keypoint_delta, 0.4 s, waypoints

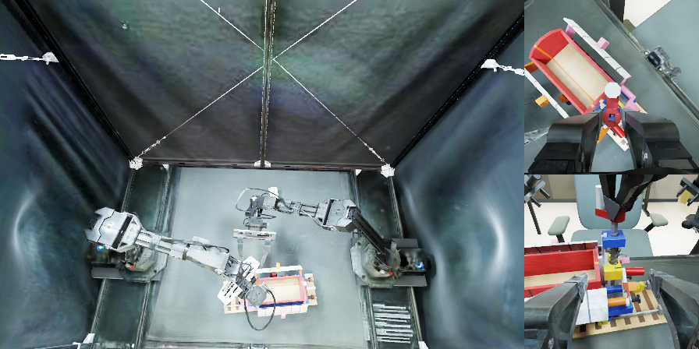R -9 1054 185, -7 13 -99, -100 -3 6, 62. L -17 1016 93, 34 91 -25, -64 3 -77, 18. Camera 1235, 2 89 45, 100 -2 0

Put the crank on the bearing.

R501499500493500500502502501 L501510498509499514487501486
